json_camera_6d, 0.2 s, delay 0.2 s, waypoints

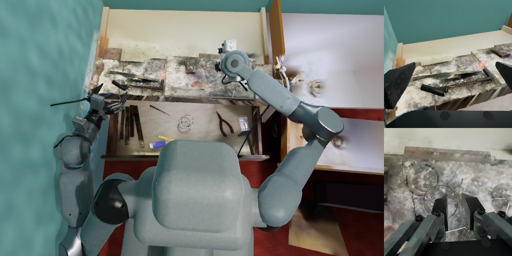R 136 -275 1206, -5 -18 98, 100 -7 4, 20. L -300 -158 1039, 32 -80 51, 94 32 -8, 101. Camera 1109, 1 -30 -95
{"right": {"position": [0.136, -0.275, 1.206], "rotation": [-0.061, -0.981, -0.183, 0.997, -0.069, 0.040], "gripper": 0.020}, "left": {"position": [-0.300, -0.158, 1.039], "rotation": [0.095, -0.509, -0.856, 0.944, 0.318, -0.084], "gripper": 0.101}}

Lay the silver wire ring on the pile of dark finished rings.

{"right": {"position": [0.139, -0.272, 1.214], "rotation": [-0.055, -0.979, -0.197, 0.997, -0.064, 0.039], "gripper": 0.020}, "left": {"position": [-0.300, -0.158, 1.039], "rotation": [0.095, -0.509, -0.856, 0.944, 0.318, -0.084], "gripper": 0.101}}
